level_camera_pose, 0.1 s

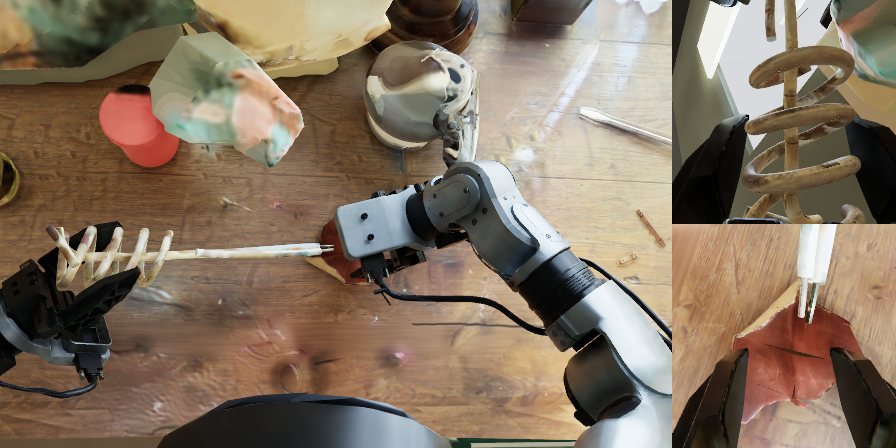R 58 675 117, -59 79 -17, -27 1 96, 45. L -157 557 92, 81 -11 57, -45 50 74, 55. Camera 689, 6 98 21, 100 -6 0
R514669279441579483473501596045 L461639273581489557455550574055

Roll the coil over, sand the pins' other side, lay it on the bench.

R515670279442580481474504596044 L462639273588486546461535585045
